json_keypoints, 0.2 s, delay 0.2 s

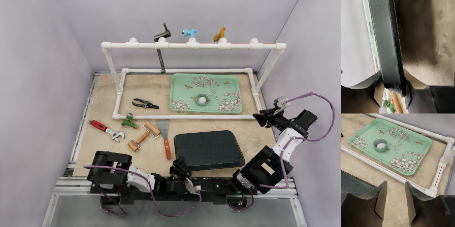R 304 -414 215, 84 48 -25, 50 -86 0, 34. L 109 -46 69, 72 -58 -39, -41 10 -91, 32. Camera -164 -8 998, 51 2 -86, 1 -100 -2
{"right": {"points": [203.3, -472.0, 245.1, 290.1, -390.4, 214.5, 317.3, -437.3, 214.6]}, "left": {"points": [23.0, 23.5, 115.3, 98.8, -43.3, 45.5, 119.8, -48.4, 92.2]}}

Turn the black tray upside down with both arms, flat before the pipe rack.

{"right": {"points": [203.3, -471.9, 245.3, 290.3, -390.7, 214.5, 317.1, -437.0, 214.5]}, "left": {"points": [24.3, 31.3, 105.1, 99.8, -30.4, 31.1, 120.0, -38.4, 73.9]}}
